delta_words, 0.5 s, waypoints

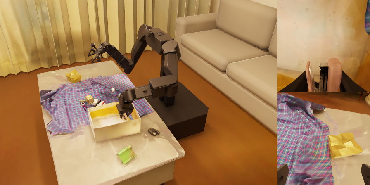R -397 962 1907, -79 54 -29, -43 -15 89, 99. L -99 1093 1319, -13 99 8, 89 9 45, 40. Base. Camera 1200, 0 56 83, 100 0 0

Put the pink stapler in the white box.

R near 1 tipaway 0 L left 8 down 64 away 4 ccw 2 tipleft 2 close 4 B500500500
